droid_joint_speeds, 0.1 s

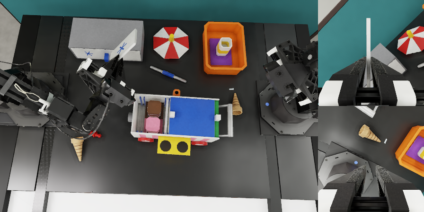R joints 1 -42 35 -1 89 -29, 0 -296 232, 0 17 -98, 86 50 9, 17. L joints -26 1 37 79 91 -89, 62 129 226, 94 -31 -14, -33 -71 -63, 6. Camera -219 13 791, 26 0 -97, 3 -100 1

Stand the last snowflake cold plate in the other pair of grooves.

[0.00, 0.00, 0.00, 0.00, 0.00, 0.00, 0.71, -0.07, 0.04, -0.49, -0.46, 0.07, -0.16, 1.00]
